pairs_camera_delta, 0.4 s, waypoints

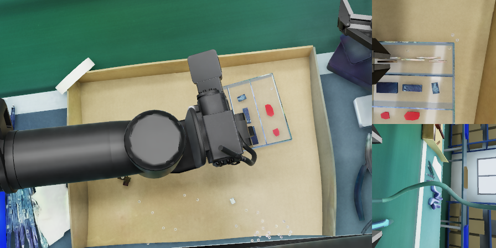R 301 -224 730, -19 -87 45, 95 -28 -13, 107. L 80 34 828, 19 15 97, 96 -25 -14, 8. Camera 854, -18 -15 -97

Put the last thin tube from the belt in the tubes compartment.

L: position x=-3 y=-5 z=-19 rotation rx=+0.0 ry=-0.1 rz=-0.1 grip=+1
